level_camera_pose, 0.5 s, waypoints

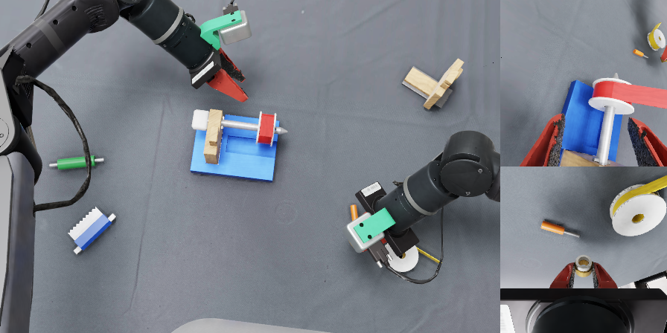R 174 871 84, -47 82 -33, 53 -4 -85, 24. L -20 806 312, 67 66 -35, 11 -55 -83, 46. Camera 921, 0 97 22, 100 0 0
R543718271453582467553496415024 L495702328567566465511445417046

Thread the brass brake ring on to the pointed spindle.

R539717278450581470545494411000 L495701328567566465511445417046
